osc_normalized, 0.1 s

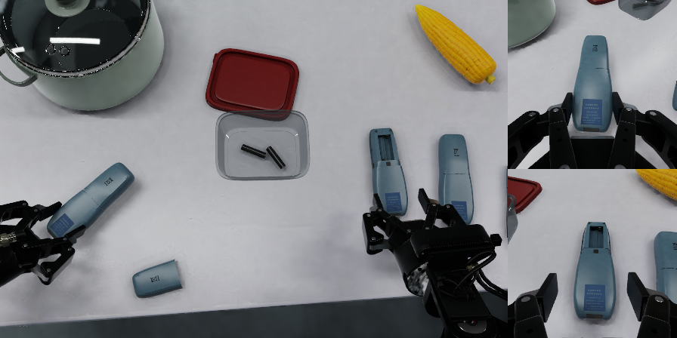R 367 -199 62, 81 10 -57, 12 -99 1, 67. L 325 307 44, 58 -51 -64, -66 -75 0, 52. Camera 147 11 877, 30 1 -95, 2 -100 -1

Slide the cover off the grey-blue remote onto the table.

[-0.011, 0.017, 0.022, -0.033, 0.025, 0.089, -0.55, -0.017, -0.071, 0.023, -0.005, 0.004, -0.035, 0.73]
